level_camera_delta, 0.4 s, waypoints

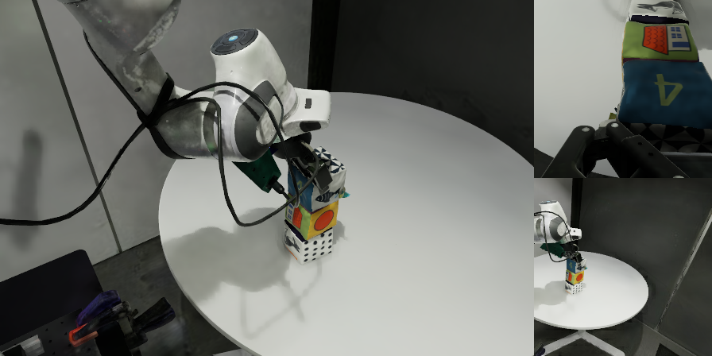R 85 547 634, 38 90 21, -55 3 84, 70. Camera 747, 0 65 76, 100 0 0

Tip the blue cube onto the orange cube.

R496501497499500500460
